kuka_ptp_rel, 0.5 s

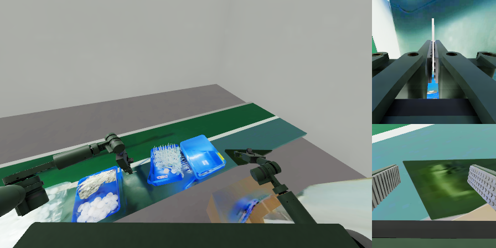R joints 112 -89 73 78 -8 -51 -157, 675 -410 99, 76 1 -66, -2 -100 -4, 85. L joints -130 -64 155 -76 -48 78 25, 549 396 40, 0 0 -100, -93 -36 0, 2. Torso joints 246. Base. Camera 108 0 835, 78 0 -63, 0 -100 0

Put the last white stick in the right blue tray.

L: PTP_REL {A1 3.90, A2 -19.12, A3 -13.35, A4 -3.75, A5 13.22, A6 13.59, A7 2.13}
L: GRIP(0.0)
SET_base({forward 0.0, left 0.0, turn_left -0.10})
